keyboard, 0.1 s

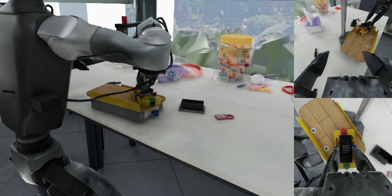R -7 256 725, -21 86 47, 92 1 39, 31. L -215 229 868, 88 48 -2, -2 0 -100, 83. Camera 359, 0 38 92, 100 0 0

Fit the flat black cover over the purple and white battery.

R> a2 f1 q1 x31
